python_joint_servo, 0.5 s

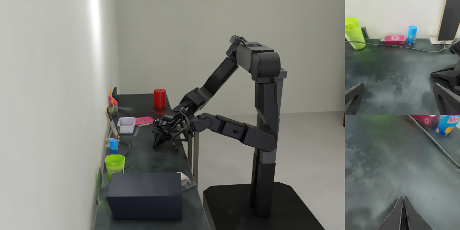R joints -39 2 62 -63 -34 -5 35, 522 126 20, 53 55 -65, 73 -69 2, 3. L joints -2 -5 1 113 4 1 -43, 438 234 128, 92 2 -39, 1 -100 -2, 99. Camera 586 1792 799, -9 -94 -34, -100 9 0
right.servo_j([-0.685, 0.039, 1.079, -1.107, -0.600, -0.089, 0.605])
right.gripper.move(0.003)
left.servo_j([-0.038, -0.090, 0.021, 1.970, 0.074, 0.010, -0.759])
left.gripper.move(0.099)

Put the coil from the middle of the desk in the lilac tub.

right.servo_j([-0.724, 0.141, 1.009, -1.214, -0.671, -0.092, 0.726])
right.gripper.move(0.000)
left.servo_j([-0.044, -0.094, 0.025, 1.967, 0.079, 0.007, -0.751])
